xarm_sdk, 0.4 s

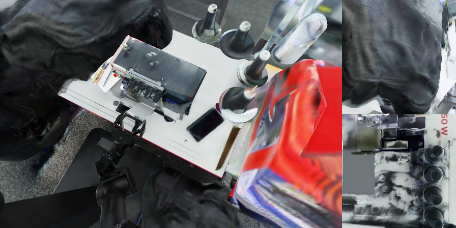R 345 -132 77, 100 -1 -5, -1 -100 0, 77. L 363 334 307, 80 -20 -57, -26 -97 -2, 107. Camera 220 -345 783, 26 13 -96, 44 -90 0
right.set_servo_cartesian([345.5, -131.6, 77.2, -175.9, -87.3, -4.9])
right.set_gripper_position(611)
left.set_servo_cartesian([363.5, 334.4, 306.7, -177.6, -55.1, -16.8])
left.set_gripper_position(850)

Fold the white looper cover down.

right.set_servo_cartesian([324.0, -131.2, 48.3, -182.7, -86.7, 1.8])
right.set_gripper_position(493)
